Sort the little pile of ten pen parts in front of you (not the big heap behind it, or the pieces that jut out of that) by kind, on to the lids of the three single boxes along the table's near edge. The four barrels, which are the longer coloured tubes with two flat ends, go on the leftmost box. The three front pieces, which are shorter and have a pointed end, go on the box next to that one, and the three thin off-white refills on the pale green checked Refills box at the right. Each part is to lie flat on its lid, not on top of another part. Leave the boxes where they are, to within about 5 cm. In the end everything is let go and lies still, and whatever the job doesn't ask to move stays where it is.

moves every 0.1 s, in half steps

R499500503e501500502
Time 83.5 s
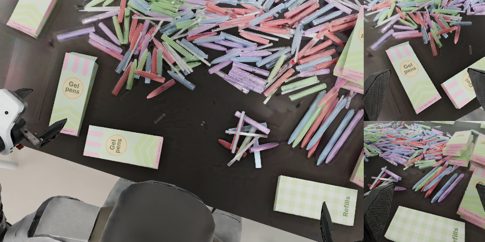C581 R574695249492529595600502507083e540698188 L444698292554560559577494436082e425693231

R497502509502496499500e504502505
R490504522503490497500e508506512
R483504534505482494500e514510519
R476506545505476490500e518512524
R470506553505472488500e521512529
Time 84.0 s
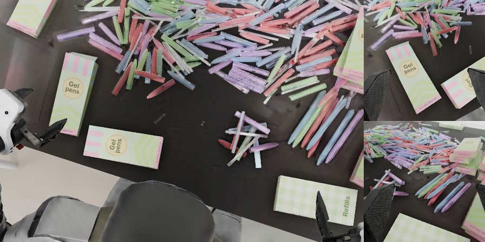C581 R572696255486526595599499515083e542700191 L444698292554560559577494436082e425693231

R461508562506466486500e525512534
R450506570507460481500e528512542
R439508573507454477500e529512547
R429508574508450472500e529512554
R418508573507446469500e530508558
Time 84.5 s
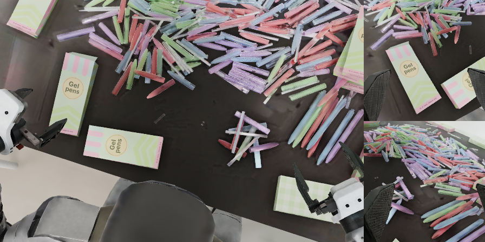C581 R560697271459524588587482546083e548703202 L444698292554560559577494436082e425693231

R409508570508444464500e532504561
R401512566509440460500e530500564
R394514558511436455500e529496566
R393520548511434448500e528492569
R394526535511434442500e526486570
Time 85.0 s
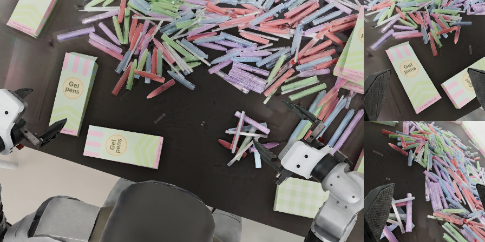C581 R539699285433536565548455575083e555702216 L444698292554560559577494436082e425693231

R399532525510432438500e525482568
R406538514512432436500e523476568
R420544506513432433500e520472565
R434552497512434431500e517470562
R451556492513436427500e516466558
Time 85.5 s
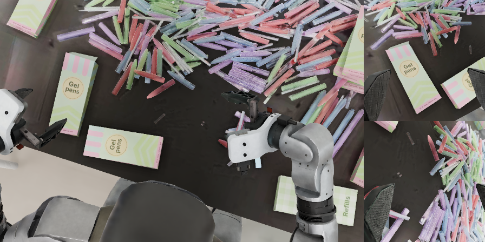C581 R521707288433565535482440578083e560697230 L444698292554560559577494436082e425693231

R470558490513440427500e513464555
R488558489513442427500e511462551
R504554492512446429500e508462548
R519550494510448430500e507462544
R530544497509454434500e505462538
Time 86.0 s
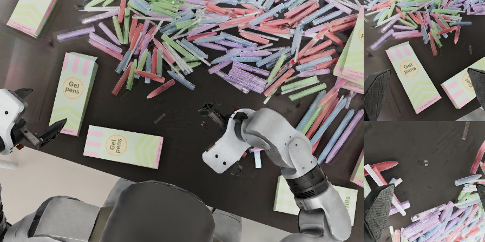C581 R520719285464591519426459553083e562689241 L444698292554560559577494436082e425693231

R542536500508458437500e506464532
R547528502508464443500e504466528
R548520506507468450500e503468524
R545512509507474456500e504472520
R539506511505480463500e501476516
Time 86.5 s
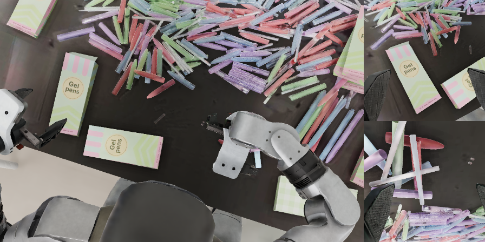C581 R529725285495598517405490530083e563683246 L444698292554560559577494436082e425693231

R531500511504484474500e500480515
R522496510505490482500e500486508
R512492511505496490500e502490506
R505490511505498496500
R502488512
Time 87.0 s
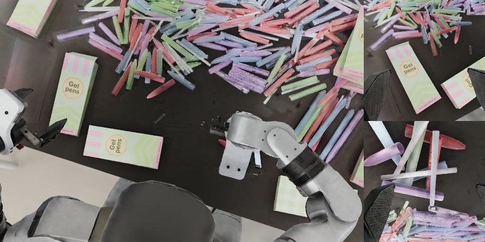C581 R532727284504599517403500525083e563682247 L444698292554560559577494436082e425693231

R502486512
R500486513
R500486513
R500486513506500498500
R500486513
R500486513
R498486513506500500500
R498486513506500500500
R498486513506500500500
R498486513
R498486513
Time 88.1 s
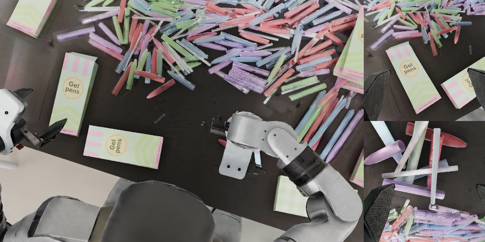C581 R532726285505598517403500525083e563681247 L444698292554560559577494436082e425693231

R499490511
R498492507
R499496504
R499496504
R499496504
R499496504
R499496504
R499496504
hold
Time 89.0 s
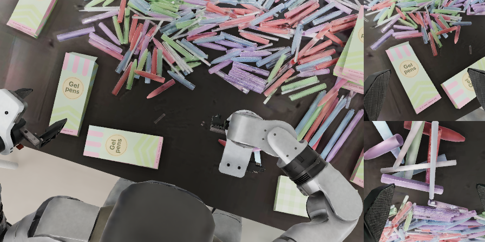C581 R532725286505598519403500525083e563681247 L444698292554560559577494436082e425693231

hold
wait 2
R501502502500500500483
R503504503500500500483
R504506505500500500474
R504508505500500500482e506476506
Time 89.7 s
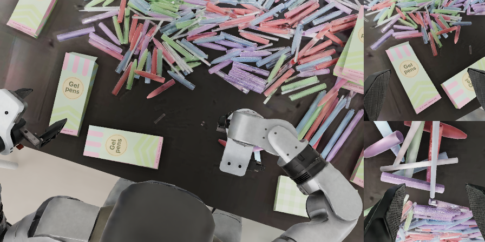C581 R532726287505598520403500525056e563680247 L444698292554560559577494436082e425693231

R504508505500500500473e507472508
R508512498497502499482
R502516493494502502474
R506512498496502501482
R506516498496502499490
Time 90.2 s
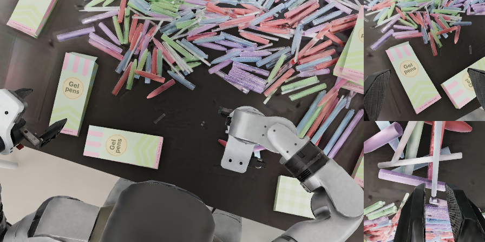C581 R533727288505598520403500525018e564677249 L444698292554560559577494436082e425693231

R503520497e501488504
R501524496e501490504
R505526494
R505520494498502501483
R503512497498502501483
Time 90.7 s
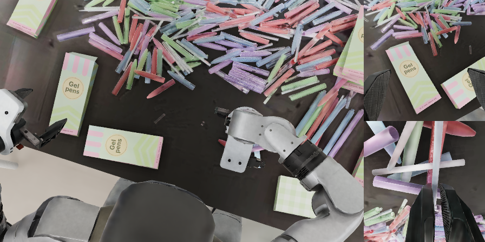C581 R533730288505598520403499525006e563676249 L444698292554560559577494436082e425693231

R503510495498502501494
R504510492
R504508492
R504508492
R504494492
R504482492e505476503
R502474493e506470505
R500476492
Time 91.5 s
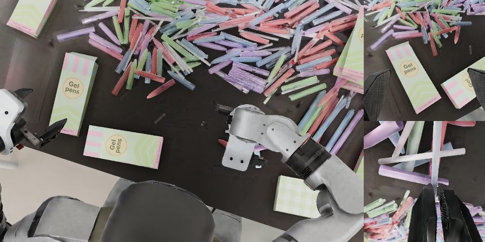C581 R534726289505598521403500525004e564673250 L444698292554560559577494436082e425693231

R496492489
R500498492
R502500493
R503500495
R503502495
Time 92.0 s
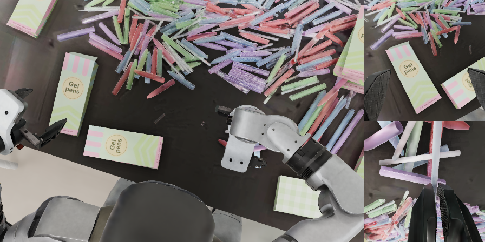C581 R533725288505598520403499525005e565672250 L444698292554560559577494436082e425693231

R501502497
R501502497
R501502497
R501502496
R501502496
R501502496
R501502497
R501502497
R501502496
R501502496
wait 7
R506500498e502498499
R518502490497506499497e508492491
R535504479494516500497e517482480
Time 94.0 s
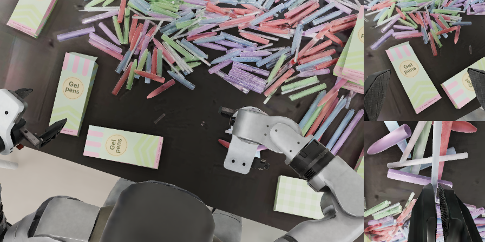C581 R536726287506598518404501528005e566671248 L444698292554560559577494436082e425693231

R550504466492524500497e526474469
R562504456490534503497e531466457
R568506443490540503497e532462446
R571506432491548505497e529458437
R570504422490554507497e524456430
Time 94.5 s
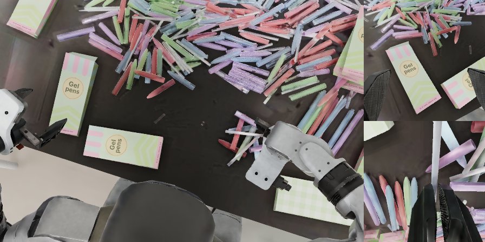C581 R552726276510599510417503556005e572663237 L444698292554560559577494436082e425693231

R565502417492558509497e519456427
R556502416492560509497e511460428
R546502419494558508497e503466430
R535502424496554508497e499472435
R528502435498548507497e495476443
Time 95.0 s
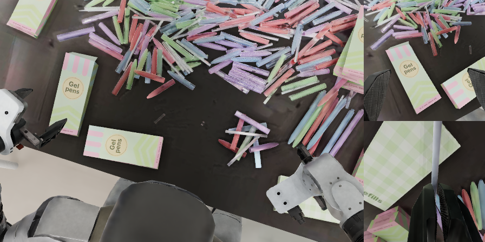C581 R564725259508600503449502586005e574654222 L444698292554560559577494436082e425693231

R518502449500538506497e493482458
R508504466499524504497e496490474
R502506480497512503497e498496488
R501506491
R502506493
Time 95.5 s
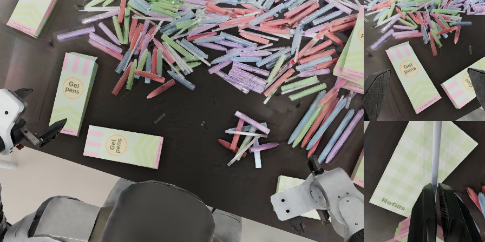C581 R566725254506600502461500592005e574652217 L444698292554560559577494436082e425693231

R503504495
R503504495
R501504496
R501504496
R501504496
R503504495
R503504495
R503504495
R503504495
R503504495
R501504497
R501504497
R503504497
R501504497
R501504497
R501504497
R501504497
R501504497
hold
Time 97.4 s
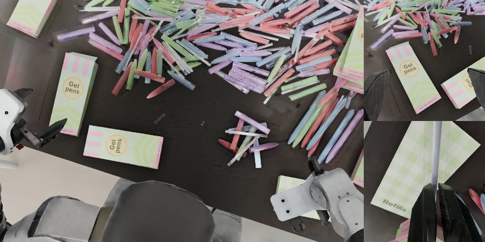C581 R566725253506600501461501592005e574652217 L444698292554560559577494436082e425693231

hold
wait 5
R503510497500502500497
R505522496500504500497
R505526496
R506526498
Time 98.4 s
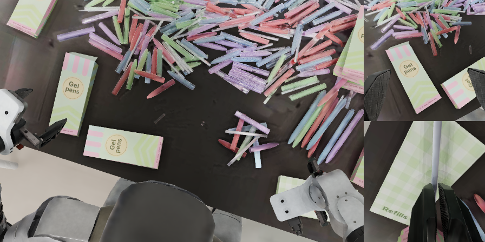C581 R566728253505600501463501593005e574653218 L444698292554560559577494436082e425693231

R504524501
R504524501
R504514499501500497514
R504504499501500497506
R503500497
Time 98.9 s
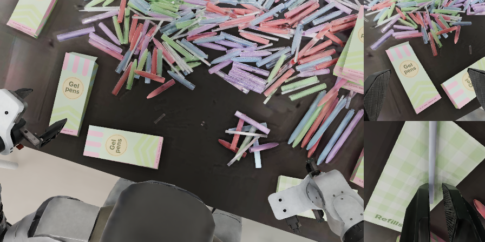C581 R566731254504600503462499593012e574655220 L444698292554560559577494436082e425693231

R506498494
R505486496
R505474496
R502468499500500500507
R496468501501498502507
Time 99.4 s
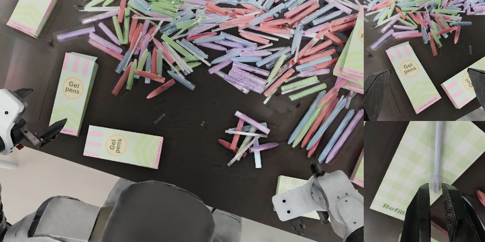C581 R567728253507600501463501593013e574653217 L444698292554560559577494436082e425693231

R494480502501500502505
R494488502
R496494501
R497496503
R499496503
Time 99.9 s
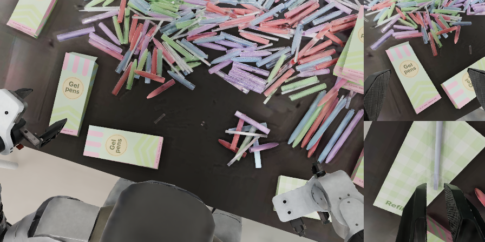C581 R567726253506600501463501593016e574652216 L444698292554560559577494436082e425693231

R497496505
R497496503
R497496503
R497496505
R499496504
R499496504
R499496504
R497496505
R497496505
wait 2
R494498506501498502500e501500504
R481502519501494502500e503506518
R459504536501486504500e506514540
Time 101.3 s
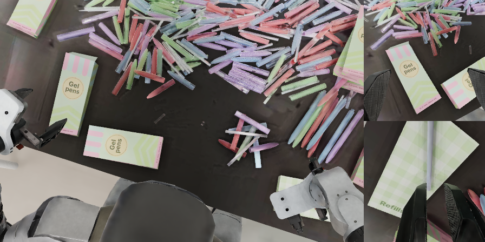C581 R565726255505600502461500592016e574653219 L444698292554560559577494436082e425693231

R438506549499480504500e506520561
R420504558499476504500e500524575
R406502554499474504500e493526586
R400498548499474504500e483524589
R399492538499476503500e474520585
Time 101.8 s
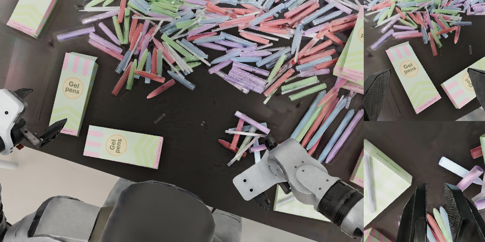C581 R545727266501600501442500582016e572659236 L444698292554560559577494436082e425693231

R403492526499476503500e468518581
R416490513498480501500e466514567
R435490505498484501500e470510551
R457492503500490500500e478506532
R480494504e490502516
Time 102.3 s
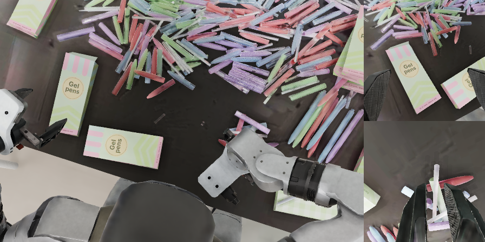C581 R529726268500600499432501573016e566662249 L444698292554560559577494436082e425693231

R495496504
R497496503
R497496503
R497496503
R497496503
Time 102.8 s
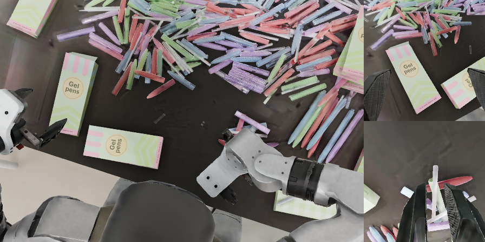C581 R529726268500600499432500573016e566662249 L444698292554560559577494436082e425693231

R497496503
R497496503
R499496503
R499498503
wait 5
R497510497
R493522492500498500500
R497530490
R500532494
R504530499
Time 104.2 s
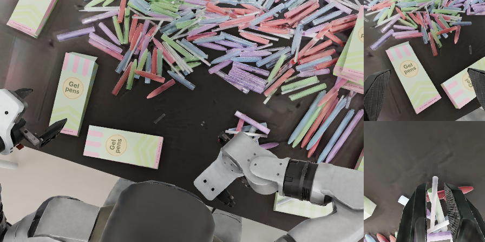C581 R528730267499600499431500572016e565664250 L444698292554560559577494436082e425693231

R504530501
R506522500499500498484
R506514498499500498484
R503508497499500498494
R503508497
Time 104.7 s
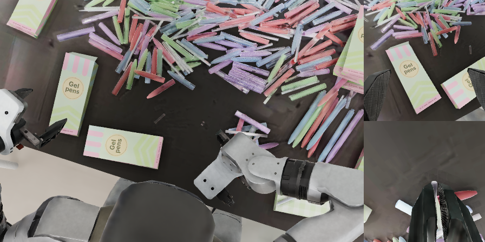C581 R528733268500600499431500573004e565666251 L444698292554560559577494436082e425693231

R503506495
R503506495
R503492495
R503478495
R503458495
R501444497
R499460496
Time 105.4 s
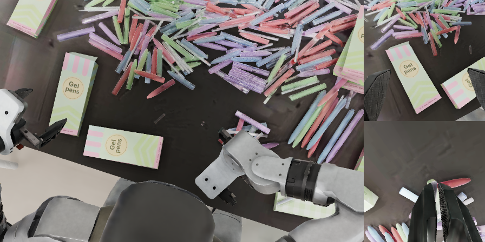C581 R529726268501600501431500573004e566662250 L444698292554560559577494436082e425693231

R498482494
R498498494
hold
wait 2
R526492484498508501497
R551484468498516501497
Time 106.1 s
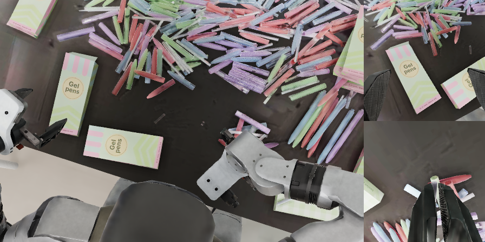C581 R531723267501600500434500575004e567660247 L444698292554560559577494436082e425693231

R541488471499514503497
R537496464497510503497
R546502461497514503497
R565502453498520501497
R562506450496516501497
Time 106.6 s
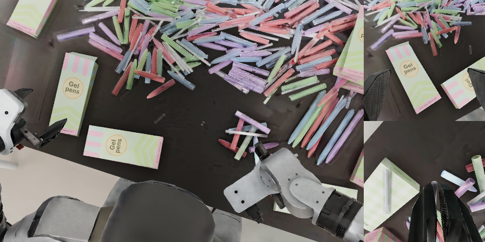C581 R544721259500600500446500584004e573655231 L444698292554560559577494436082e425693231

R564506451496516501497
R564506451497516503497
R567510452497518503497
R566514450496518501497
R562516451496516501497
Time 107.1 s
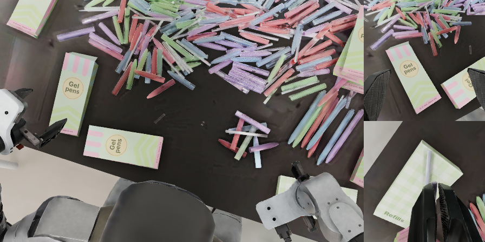C581 R558722250498600500458499591004e573651215 L444698292554560559577494436082e425693231

R549534462496514501497
R535552470496512501497
R519550480496508501497
R512538486
R507528489
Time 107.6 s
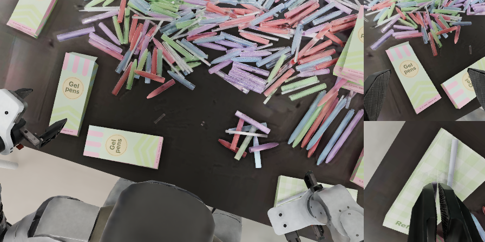C581 R563728247497600500463499593004e573651213 L444698292554560559577494436082e425693231

R507528489
R507518487495502497514
R507510487495502497506
R505504488
R503502489
